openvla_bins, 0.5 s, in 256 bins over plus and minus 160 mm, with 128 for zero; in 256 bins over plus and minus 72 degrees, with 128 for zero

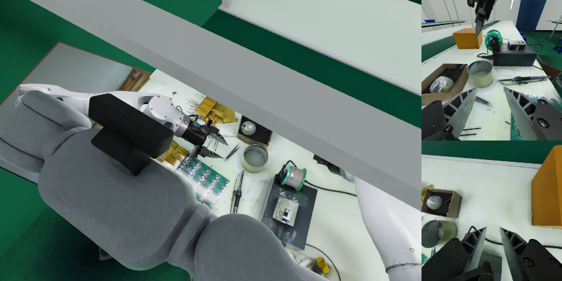R 363 63 741, -2 -3 100, 95 31 3, 23. L 40 35 786, 82 47 32, -34 86 -39, 49. Camera 820, 0 -42 -91

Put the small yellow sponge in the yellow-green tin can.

139 227 99 119 117 95 74 124 127 128 128 128 128 154
